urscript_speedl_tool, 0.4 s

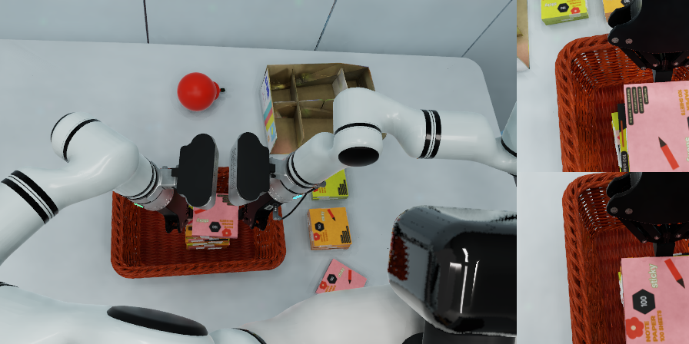R 94 793 266, -31 95 -4, 2 5 100, 0. L -5 793 264, 31 94 9, -1 10 -100, 0. Camera 928, 14 91 40, 99 -15 0

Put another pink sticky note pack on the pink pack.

speedl(in_tool([-0.198, -0.083, -0.043, -0.14, 0.03, 0.39]), a=5) # right
rq_move(255) # right
speedl(in_tool([0.185, 0.052, 0.083, -0.14, 0.03, 0.39]), a=5) # left
rq_move(255) # left
